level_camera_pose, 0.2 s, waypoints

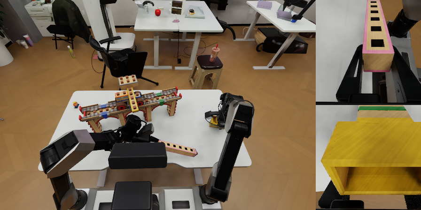R 405 785 469, 11 99 -1, 17 -1 98, 52. L 23 652 275, 93 37 -7, 2 -23 -97, 31. Camera 804, 1 78 63, 100 -1 0
R601696367511599499517499598052 L506663319593537493502477403031

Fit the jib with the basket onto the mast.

R601697367510599498518500598009 L506663319593537493502477403000
